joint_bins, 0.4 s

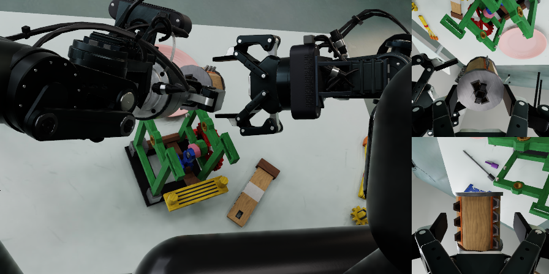R joints 110 -43 -16 111 -115 19 13, 368 -29 294, 36 64 -68, -86 -5 -51, 84. L joints -129 37 37 -120 24 0 12, 355 20 311, 44 -59 -68, 52 78 -34, 67. Camera 3 203 857, 42 -30 -85, -15 -95 27

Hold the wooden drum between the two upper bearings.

121 138 128 122 127 126 121 245 128 128 128 128 128 128 128 150
